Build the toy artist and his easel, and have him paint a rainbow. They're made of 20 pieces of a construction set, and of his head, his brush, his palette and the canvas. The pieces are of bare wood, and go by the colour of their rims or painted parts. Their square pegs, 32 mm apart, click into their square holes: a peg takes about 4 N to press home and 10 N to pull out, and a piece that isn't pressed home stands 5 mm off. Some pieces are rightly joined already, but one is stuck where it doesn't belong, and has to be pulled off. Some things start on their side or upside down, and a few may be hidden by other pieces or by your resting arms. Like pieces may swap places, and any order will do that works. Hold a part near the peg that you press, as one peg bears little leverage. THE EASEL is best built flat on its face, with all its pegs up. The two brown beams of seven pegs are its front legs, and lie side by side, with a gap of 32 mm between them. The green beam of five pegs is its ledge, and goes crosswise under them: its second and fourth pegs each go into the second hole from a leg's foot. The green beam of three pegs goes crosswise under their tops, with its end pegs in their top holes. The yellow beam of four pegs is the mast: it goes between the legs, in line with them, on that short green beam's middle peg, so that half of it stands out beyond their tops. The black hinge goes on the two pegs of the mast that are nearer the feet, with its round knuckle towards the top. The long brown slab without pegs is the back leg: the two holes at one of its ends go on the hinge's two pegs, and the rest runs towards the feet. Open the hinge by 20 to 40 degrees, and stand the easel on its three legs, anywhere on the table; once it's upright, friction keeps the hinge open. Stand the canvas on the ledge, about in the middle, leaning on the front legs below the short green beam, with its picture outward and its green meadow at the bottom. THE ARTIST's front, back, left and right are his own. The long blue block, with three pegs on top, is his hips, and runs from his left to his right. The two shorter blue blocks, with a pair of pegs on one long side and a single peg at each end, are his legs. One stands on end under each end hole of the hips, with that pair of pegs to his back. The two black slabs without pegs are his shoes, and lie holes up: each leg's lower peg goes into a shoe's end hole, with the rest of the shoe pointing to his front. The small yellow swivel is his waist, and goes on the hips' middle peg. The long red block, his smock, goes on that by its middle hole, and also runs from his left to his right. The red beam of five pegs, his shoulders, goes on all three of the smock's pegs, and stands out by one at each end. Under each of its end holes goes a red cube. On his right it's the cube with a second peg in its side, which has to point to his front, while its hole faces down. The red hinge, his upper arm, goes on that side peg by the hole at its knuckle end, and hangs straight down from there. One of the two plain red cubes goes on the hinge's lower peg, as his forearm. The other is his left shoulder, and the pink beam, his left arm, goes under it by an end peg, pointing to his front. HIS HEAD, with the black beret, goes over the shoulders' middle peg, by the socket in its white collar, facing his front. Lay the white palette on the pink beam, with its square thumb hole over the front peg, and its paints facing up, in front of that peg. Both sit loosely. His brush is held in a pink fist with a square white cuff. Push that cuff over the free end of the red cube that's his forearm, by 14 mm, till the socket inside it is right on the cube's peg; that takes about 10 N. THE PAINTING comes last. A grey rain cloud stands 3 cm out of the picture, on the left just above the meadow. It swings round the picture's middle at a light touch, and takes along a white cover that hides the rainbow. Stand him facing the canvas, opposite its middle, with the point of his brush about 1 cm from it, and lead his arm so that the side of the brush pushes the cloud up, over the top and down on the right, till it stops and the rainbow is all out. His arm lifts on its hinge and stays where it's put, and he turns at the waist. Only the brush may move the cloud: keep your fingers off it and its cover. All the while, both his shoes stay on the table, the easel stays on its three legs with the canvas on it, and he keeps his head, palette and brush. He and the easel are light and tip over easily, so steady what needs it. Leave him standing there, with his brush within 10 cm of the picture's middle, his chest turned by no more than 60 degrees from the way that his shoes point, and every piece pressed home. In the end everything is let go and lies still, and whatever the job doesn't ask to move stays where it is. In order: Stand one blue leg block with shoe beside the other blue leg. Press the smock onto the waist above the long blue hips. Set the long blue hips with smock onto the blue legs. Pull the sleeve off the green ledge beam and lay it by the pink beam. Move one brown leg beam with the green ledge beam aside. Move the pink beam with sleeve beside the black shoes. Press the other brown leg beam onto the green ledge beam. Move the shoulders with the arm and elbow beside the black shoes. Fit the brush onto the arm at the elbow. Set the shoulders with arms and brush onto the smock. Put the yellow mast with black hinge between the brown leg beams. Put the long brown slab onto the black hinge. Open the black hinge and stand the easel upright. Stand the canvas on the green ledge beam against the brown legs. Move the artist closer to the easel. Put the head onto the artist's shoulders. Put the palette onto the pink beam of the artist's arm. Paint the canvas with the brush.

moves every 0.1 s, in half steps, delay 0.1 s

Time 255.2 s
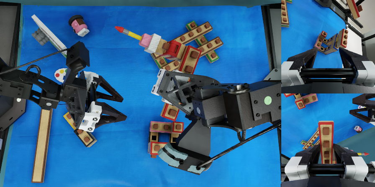C577 R522622281481593533408472526031 L493642277589544486516443420058

R530480470474476475490 L472512469482530481500
R527478473474476478490 L472526469480528478500
R525480471473474479490 L473538471478526476500
R518494475477476483490 L481566482481518482500
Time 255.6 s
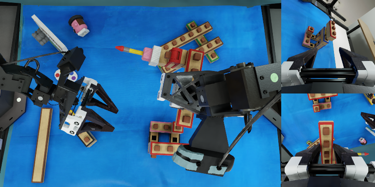C577 R526618277491598517402488515031 L488643270588530464491436424058

R511508479479480486490 L487580495483508488500
R506514483485484489490 L491580502485502492500
R501524486488490492490 L492584512490496495500
R500532489489492494490 L491588519494492497500
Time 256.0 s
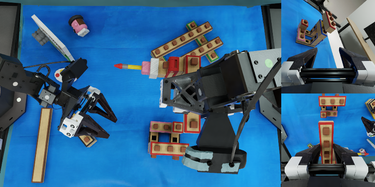C577 R528619275496600507400496504031 L486655267587519455478433429058

R502534490490494493490 L492572521496490501500
R500540492492496494490 L492554521497490503500
R500546494492496494490 L492544521499488501500
R499556496495498494490 L495530518499490501500
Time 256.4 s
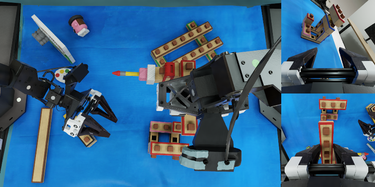C577 R527623274497600503400497501031 L485665268589517457478433429058

R500556497495500494490 L494520514498492504500
R500556497496500496490 L495514510498496504500
R501554499 L494514508
R503556500 L493514510
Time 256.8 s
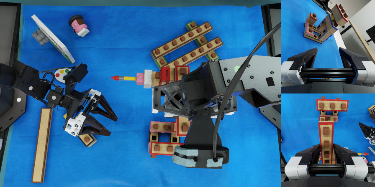C577 R525631274498600503400498501031 L485667269589516458479433429058

R504556499497502494490 L495512510500494503500
R507556499 L495510510497494503500
R508556500 L495512510
R508556503 L494514508
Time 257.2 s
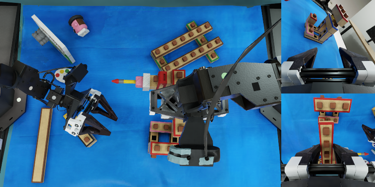C577 R525640275498600503400498501031 L485667269590516458479433429058

R510556502 L494512508
R511556503499504496490 L493512510
R514556501 L494510508
R515554502 L494512508
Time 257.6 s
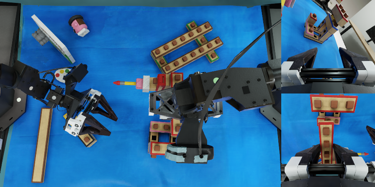C577 R525648276498600503400498502031 L485667269589516458479433429058

R517554504 L494512508
R517554504497504497490 L493512510
R518552502 L494512508
R516538499 L494510508
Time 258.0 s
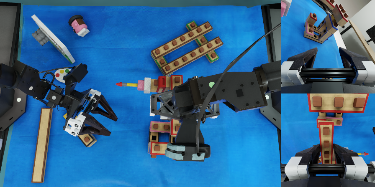C577 R526656277498600503400498502031 L485667269589516458479433429058

R517534501497502494490 L494512508
R518534502497504494490 L494512508
R518534502497504494490 L494512508
R517530501496504496490 L494512508
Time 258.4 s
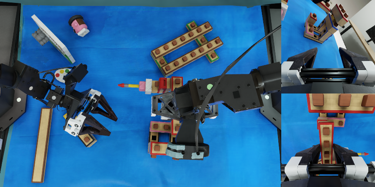C577 R527660277498600504400498503031 L485667269589516458479433429058

R513520499 L494510508
R516520499 L494512508
R516522499 L494512508
R518526499 L494512508
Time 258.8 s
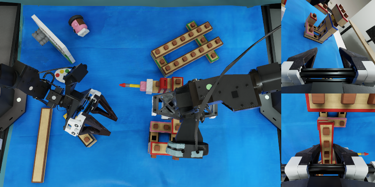C577 R527663278498600503400498503031 L485667269589516458479433429058

R517522498 L494512508
R514518498 L494512508
R514512498 L494512508
R513510496 L494510508
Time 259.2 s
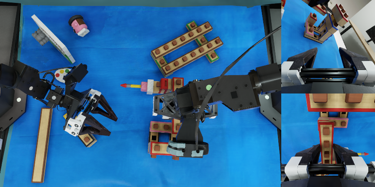C577 R528665278498600503400498504031 L485667269590516459479433429058

R511510498 L495508507
R513510496 L497504506
R513510496 L497504506
R511510498 L497504506
R513510496 L498506504
R513510496 L498506504
R513510496 L498504504
R513508496 L498504504
R513510496 L498504504
R513510496 L498504504
R511508498 L498502504
R513508499497504500490 L498504504
R511506500497506503490 L498502504
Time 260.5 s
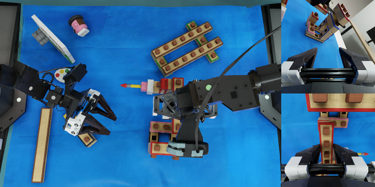C577 R528665278498600503400498504031 L484668270590517459481432429058

R515510502497506503490 L498502504
R517510504496506501490 L498502504
R517510504496506501490 L498502504
R518512502496506498490 L498502504
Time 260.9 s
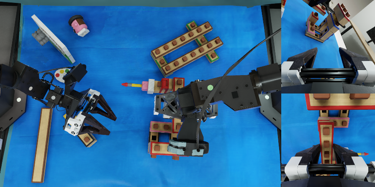C577 R529667279496600503400496505031 L484668270590517459481432429058

R520510501496504498490
R516510499 L500502506
R511508500
R510506499
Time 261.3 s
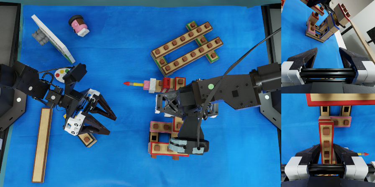C577 R530669279496600503400496506031 L484668270590517460481432429058

R513506496
R511504498
R511504498
R513504496
R513504496
R513504496
R513504496
R513504496
R513504496
R511504498
R513504496
R511502498
R511504498
R513504496
R514504498497502494490
R514504498498500491490
R513504496498500491490
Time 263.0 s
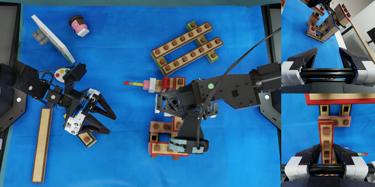C577 R530669280497600503400496506031 L484668271590517460481432429058

R510502496497500494490
R507500496
R506500495496502496490
R506502497496502496490
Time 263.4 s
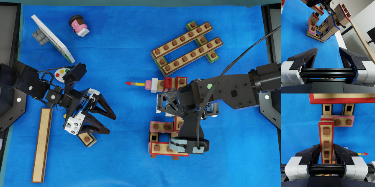C577 R531669280499600504400499506031 L484668271590517460481432429058

R504500496
R503502494
R503502494497502500490
R503502494
R504502496
R506502495
R506502495
R506502495
R506502495
R506502495
R506502495
R507502493
R506504495
R506502495
R506502495
R506502495
R506502495
R507510496497502497490
R510518496497502494490
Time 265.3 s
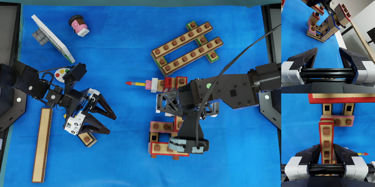C577 R531669280500600503400499506031 L484668271590517460481432429058

R510518499500500494490
R513520499502500493490
R511518500500500494490
R511518500
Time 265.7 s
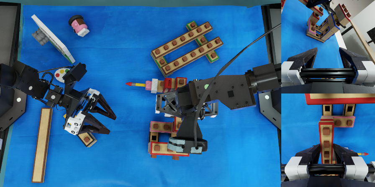C577 R531670280501600503400501506031 L484668271590517460481432429058

R511518500
R506512497
R503504497500500497490
hold
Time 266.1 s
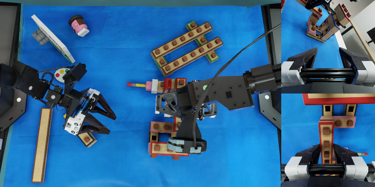C577 R531672280501600504400501506031 L484668271590517460481432429058

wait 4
R508508500
R514516503500498497490
R521526505502498493490
R525534507502498490490
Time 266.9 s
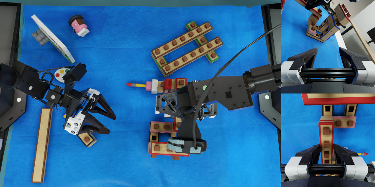C577 R531672280501600504400501506031 L484668271590517460481432429058

R528538504503498489490
R530540505502498487490
R525534507503500489490
R525536507503500489490
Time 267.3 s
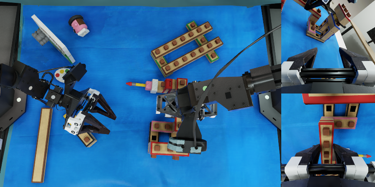C577 R532673280502600504400502506031 L484668271590517460481432429058

R511516498500498494490
R496492493498500504490
R496494496
R499498496
R500500494
R500500494
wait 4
R503500497
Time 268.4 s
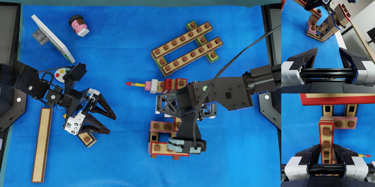C577 R531673280501600504400501507031 L484668271590517460481432429058

hold
R503500497
hold
R501472499
R503448500499498501490
R499422499
R496412501
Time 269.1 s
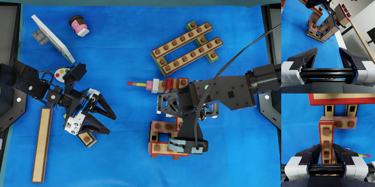C577 R532669280502600503400502507031 L484668271590517460481432429058

R497394500
R497376497
R495364491498504504490
R492360486497512503490
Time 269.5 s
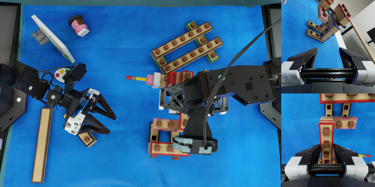C577 R532652279501600503400501507031 L484668271590517460481432429058

R483382475497524500490
R479406471499534499490
R476438468500540497490
R474458466500540497490
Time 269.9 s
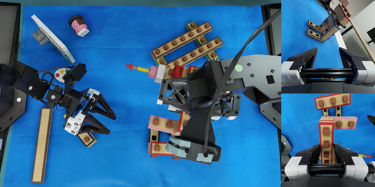C577 R529633275502600502403501524031 L484668271590517460481432429058

R474466466499540499490
R476470465497542500490
R477472467499542499490
R477474464500540500490
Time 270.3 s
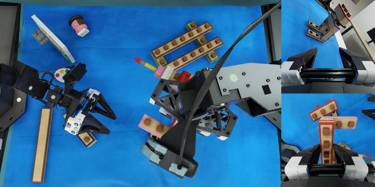C577 R525628269503600501413503550031 L484668271590517460481432429058

R479474465500540500490
R482474465500540500490
R483476467499542499490
R484474465497542500490
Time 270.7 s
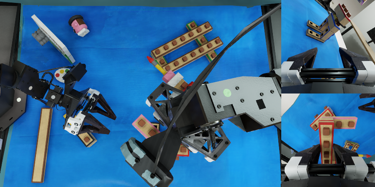C577 R522624262504600500430503571031 L484668271590517460481432429058

R486476467499542501490
R487476466500542500490
R490476463500540500490
R492478464499540499490
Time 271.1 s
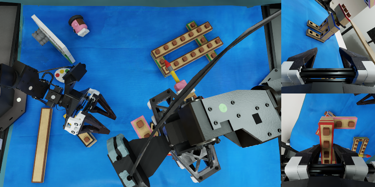C577 R519621256505600498452504588031 L484668271590517460481432429058

R494476464499540499490
R494478464499542499490
R496482469500540500490
R497484470500536500490
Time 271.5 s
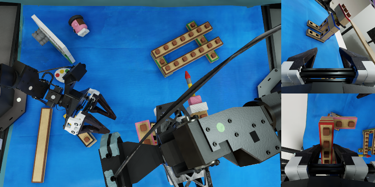C577 R518619250506600496478505597031 L484668271590517460481432429058

R495502483500528500490
R492518497501520501490
R490534509501514501490
R492536515501510501490
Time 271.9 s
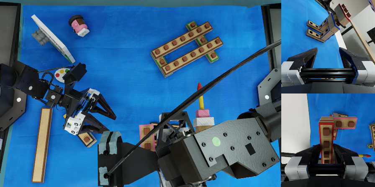C577 R517622246506600496494505600031 L484668271590517460481432429058

R498516518500508503490
R501506521501506504490
R500504524500506506490
R498502524500506506490
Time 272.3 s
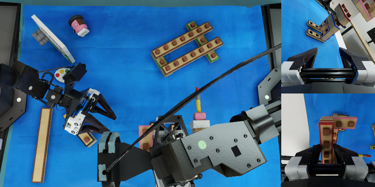C577 R516628246507600496496504600031 L484668271590517460481432429058

R498500524501508504490
R499492520501506504490
R502492520501506504490
R502492520500504506490
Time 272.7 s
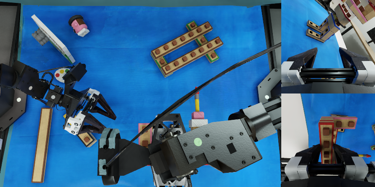C577 R516632247507600497498504600031 L484668271590517460481432429058

R501498521500506506490
R501496521500506503490
R501490518
R502486517
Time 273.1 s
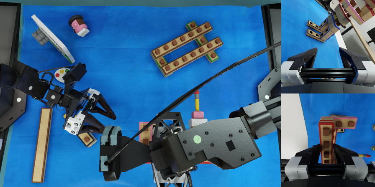C577 R516634248507600496499504600031 L484668271590517460481432429058

R501484516
R499484514
R499484514
R501482516
R501484513
R499484514
R501484513
R499484514
R501482516
R499484514
R498484515500502506490
R501482513
R499482514
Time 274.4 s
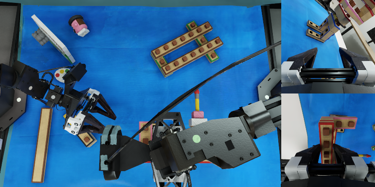C577 R516634248507600496499504600031 L484668271590517460481432429058

R501482516
R501482516
R502480514
R501480516
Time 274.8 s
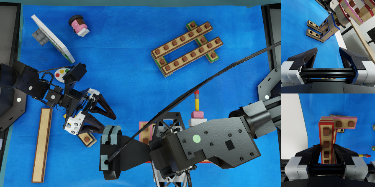C577 R516634248507600496499504600031 L484668271590517460481432429058

R501482513
R502480514
R501482516
R499488520501506504490
R499492523503508503490
R499490531503510506490
R501488537504512507490
R496494531503508506490
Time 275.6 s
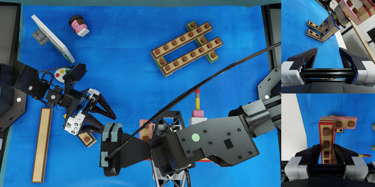C577 R516635250506600497502502600031 L484668271590517460481432429058

R493500522503504503490
R492506515
R494508514
R494514514
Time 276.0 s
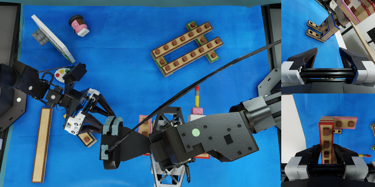C577 R515636252505600498504502600031 L484668271590517460481432429058

R494518514
R494514514
R495506513
R498500513500500503490
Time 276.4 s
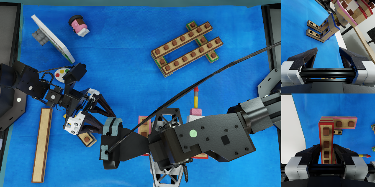C577 R515638252505600498504502600031 L484668271590517460481432429058

R498500513
R499498514
R500498511
R498494513500504503490
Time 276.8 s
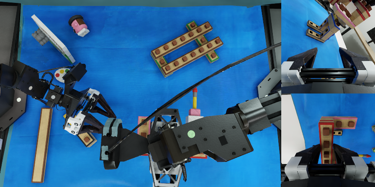C577 R515640252505600498504502600031 L484668271590517460481432429058

R498494513
R500492511
R500490511
R499490514
